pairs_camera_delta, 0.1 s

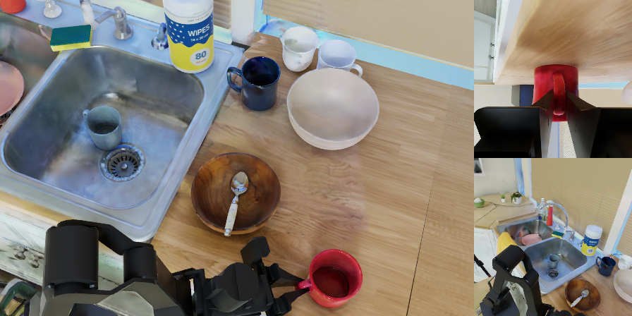R 115 230 850, 88 1 48, -26 -84 48, 9. Camera 898, 0 -50 -86

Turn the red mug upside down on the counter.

position x=+1 y=-4 z=-6 grip=-9
